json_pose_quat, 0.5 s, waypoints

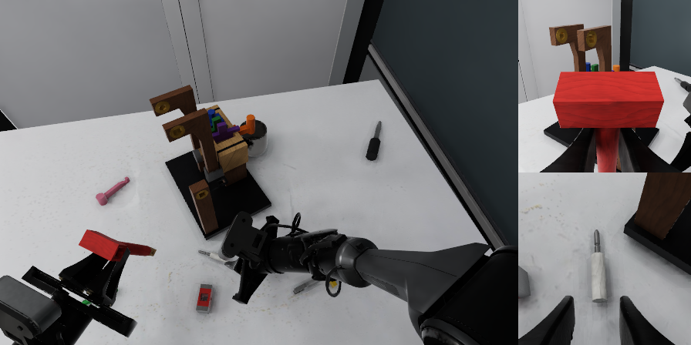R 309 -44 46, 35 58 -74, 86 -51 0, 28. L 277 120 219, 84 -55 -5, -55 -84 -1, 16. Camera 81 -54 646, 57 -9 -81, -16 -99 0
{"right": {"position": [0.309, -0.044, 0.046], "rotation": [0.177, -0.811, -0.460, -0.314], "gripper": 0.028}, "left": {"position": [0.277, 0.120, 0.219], "rotation": [0.194, 0.692, -0.210, 0.663], "gripper": 0.016}}

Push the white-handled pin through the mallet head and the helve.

{"right": {"position": [0.324, -0.022, 0.018], "rotation": [0.184, -0.800, -0.480, -0.309], "gripper": 0.029}, "left": {"position": [0.277, 0.120, 0.220], "rotation": [0.195, 0.692, -0.209, 0.663], "gripper": 0.000}}
